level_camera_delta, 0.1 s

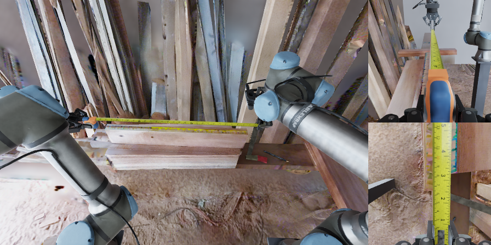R 323 627 523, 2 100 0, 6 0 100, 19. L -429 670 571, 99 16 -6, -6 0 -100, 35. Camera 994, 0 76 65, 100 0 0

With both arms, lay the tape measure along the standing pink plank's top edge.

R500499497500500500482 L500498496500500500465
